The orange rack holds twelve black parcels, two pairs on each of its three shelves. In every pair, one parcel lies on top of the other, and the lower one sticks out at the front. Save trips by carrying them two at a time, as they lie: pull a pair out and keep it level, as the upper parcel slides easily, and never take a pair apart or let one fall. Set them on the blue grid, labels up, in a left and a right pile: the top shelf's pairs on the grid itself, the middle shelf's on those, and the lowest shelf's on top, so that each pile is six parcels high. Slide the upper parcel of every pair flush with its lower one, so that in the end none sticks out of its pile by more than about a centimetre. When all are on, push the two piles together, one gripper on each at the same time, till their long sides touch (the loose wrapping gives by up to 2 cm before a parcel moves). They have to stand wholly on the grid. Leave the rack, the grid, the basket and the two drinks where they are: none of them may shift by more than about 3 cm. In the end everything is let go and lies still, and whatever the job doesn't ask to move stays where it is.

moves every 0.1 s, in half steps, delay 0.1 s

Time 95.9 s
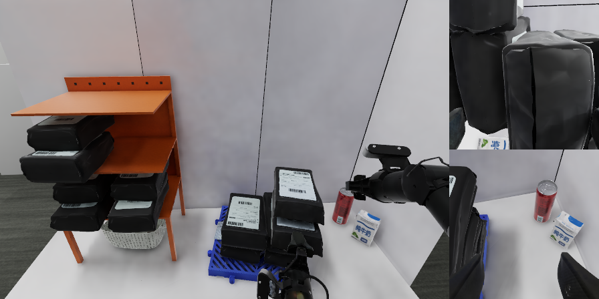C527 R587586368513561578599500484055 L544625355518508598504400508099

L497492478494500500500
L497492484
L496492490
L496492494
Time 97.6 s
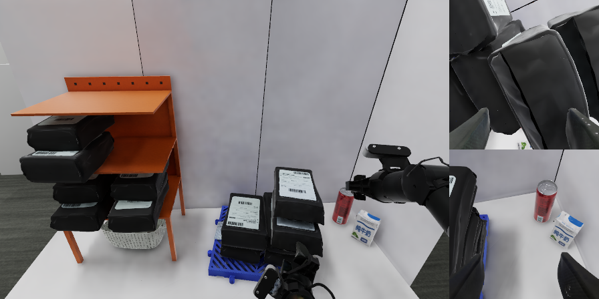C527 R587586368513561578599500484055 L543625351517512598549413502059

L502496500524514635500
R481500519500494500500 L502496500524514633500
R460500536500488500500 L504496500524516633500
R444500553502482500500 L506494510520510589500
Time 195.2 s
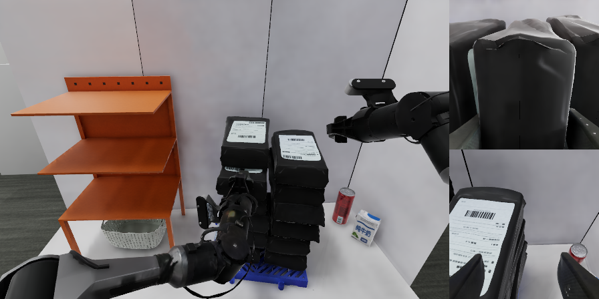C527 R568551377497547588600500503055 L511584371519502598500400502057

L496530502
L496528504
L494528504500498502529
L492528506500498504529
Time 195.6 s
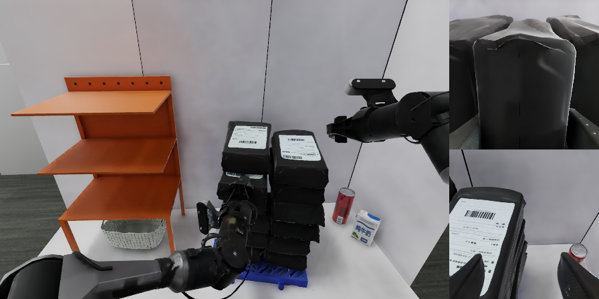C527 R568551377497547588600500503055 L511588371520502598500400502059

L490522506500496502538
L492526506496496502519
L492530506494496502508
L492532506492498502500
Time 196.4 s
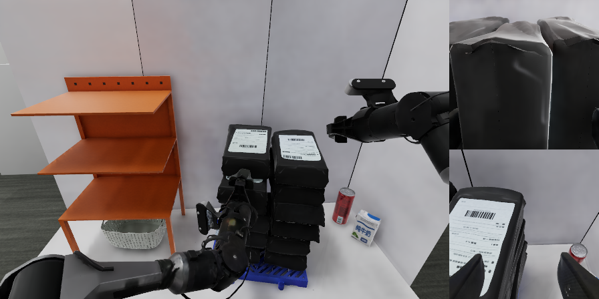C527 R568551377497547588600500503055 L511588371520499598501400499099

L493518468
L496510454
L498500454
L496492458
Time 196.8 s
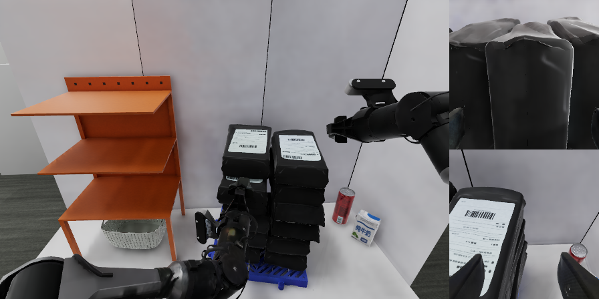C527 R568551377497547588600500503055 L510592366519502598503400501099

L494492466
L493494470
L495494474
L495494476498498496500
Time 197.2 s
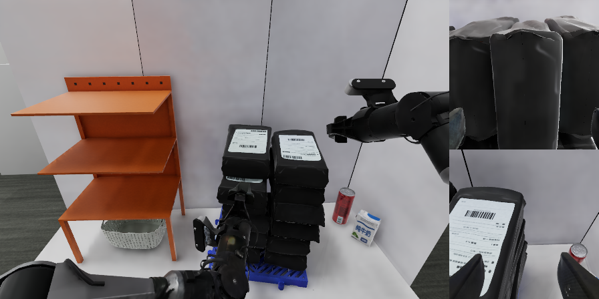C527 R568551377497547588600500503055 L510591361519501598503400501099

L495494476
L495496476
L495496480
L497496488
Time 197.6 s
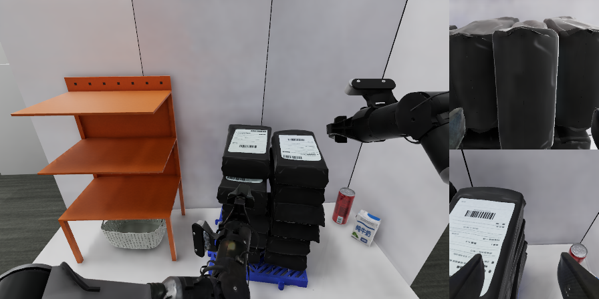C527 R568551377497547588600500503055 L510591358519501598502400501099

L496496492
L496496494
L496496494
L496496494
L498496496
hold
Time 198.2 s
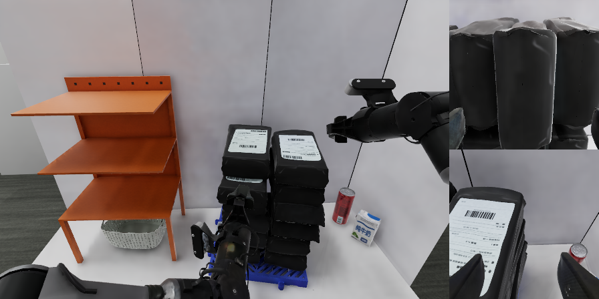C527 R568551377497547588600500503055 L510590358519501598501400501099

hold
hold
hold
L500500500508500546460
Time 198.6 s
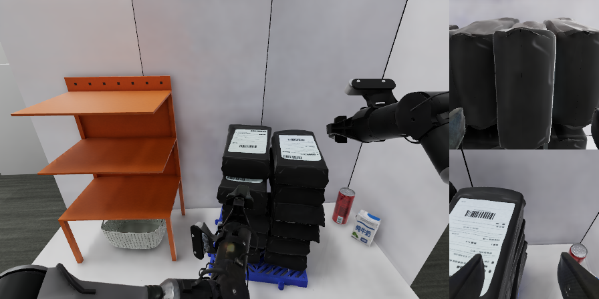C527 R568551377497547588600500503055 L509590357518502598501400501099

L500500500516500589460
L500500500522500623473
L500500500524500633492
R475502511500494502500 L500500500524500637500
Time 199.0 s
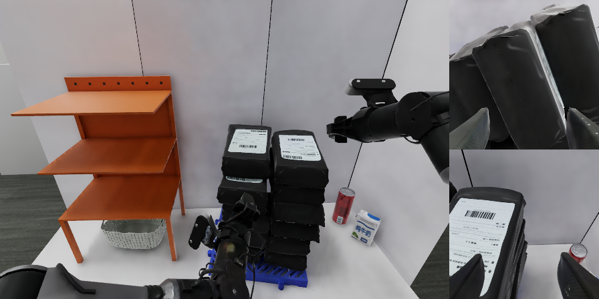C527 R568551377497547588600500503055 L509591357518502598554416492058

R451504524498488502500 L502500500524500639500
R428506535498484504500 L502500500522500625500
R416506538498482504500 L502498500519500609500
R416508536498482504500 L502500500518500595500
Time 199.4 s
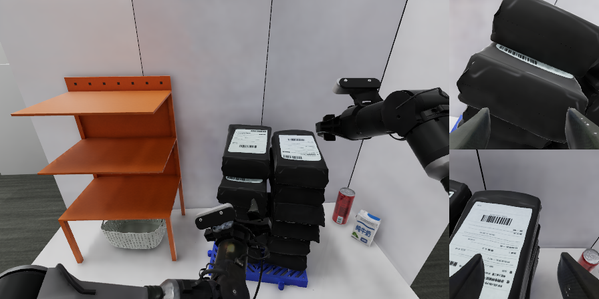C527 R561551381491547588600502510055 L509591357518503598593467484058

R418506536500482502500 L508502510511500563500
R420504536502484500500 L515502519507500532500
R418502536502484500500 L521504527502500510500
R418500536504484498500 L518508535
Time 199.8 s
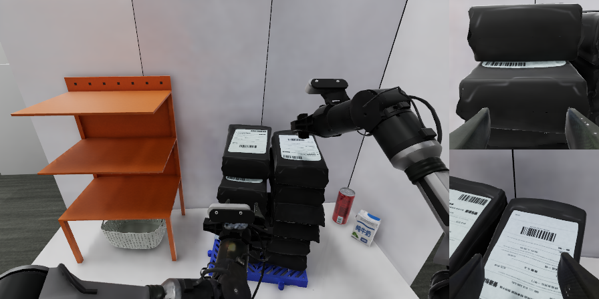C527 R547553388481547586598503520055 L510590358517503598598501483058

R418500538504484498500 L514510539
R418502536504484496500 L512510541
R418504536504486496500 L510508541
R420508534504486496500 L510508539
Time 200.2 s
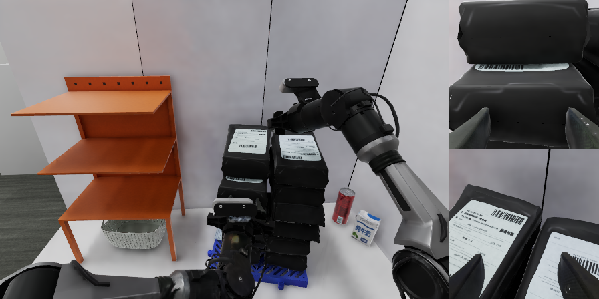C527 R532553396473545585596503530055 L511591363517503599599500483058

R428508533502486496500 L510508539
R447506522502490496500 L509508532
R459514516500492496500 L509508528
R463518510500492498500 L509508526
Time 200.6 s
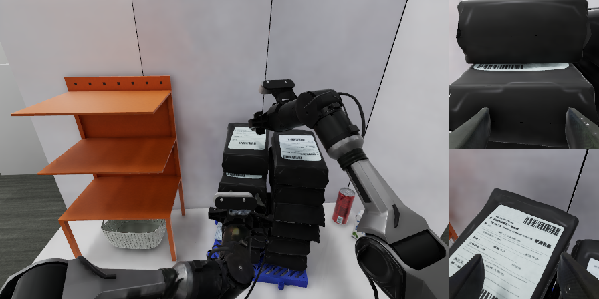C527 R523555401469545584594502534055 L511591367517503599599500483058

R467516511500492498500 L509508524
R470514509500492498500 L509508522
R472508507502492498500 L507508520
R474506505500494498500 L507508518
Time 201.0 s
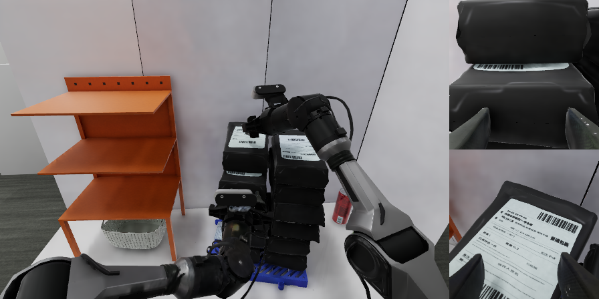C527 R519559403467546582593501537055 L511591369517503599599500483058

R476504503502494500500 L507508518
R478506501500494500500 L507508518
R478508501500494500500 L507508518
R478506501500494500500 L507508518
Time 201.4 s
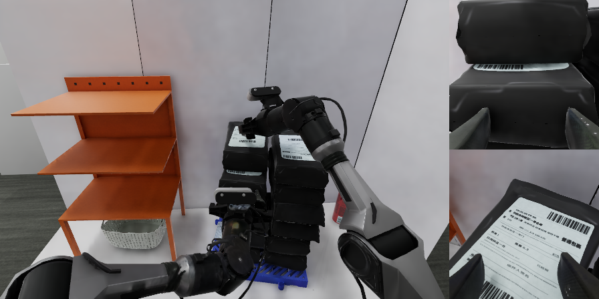C527 R517560404466547581592500539055 L511591371517503599599500483058

R482502499 L507510514
R488496495 L507508512
R490496494 L508508510
R490496494 L508508510
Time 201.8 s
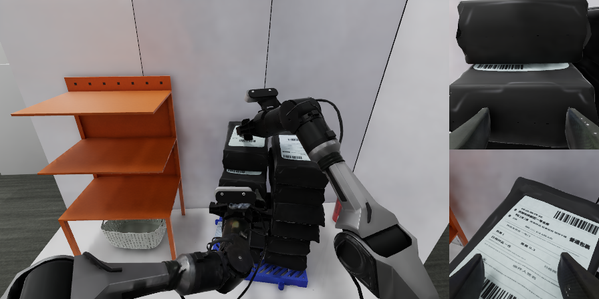C527 R516561405465547581592501539055 L511591371517503599599500483058

R492496494 L508508510
R492496494 L506508508
R496498496 L506506506
L504502502
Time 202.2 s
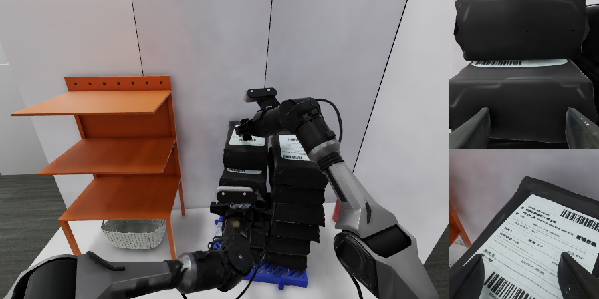C527 R515561405464547581591500540055 L512592372517504598598501483058

hold
hold
hold
R500524500502498500500
R500552500500496500500
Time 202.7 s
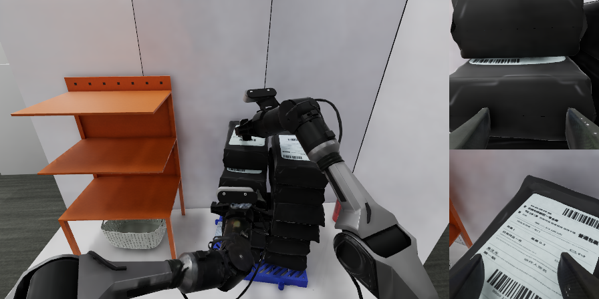C527 R514562404464547580591500541055 L512592373518504598598501482058

R500550502
R502536502
R506528502
R506526502
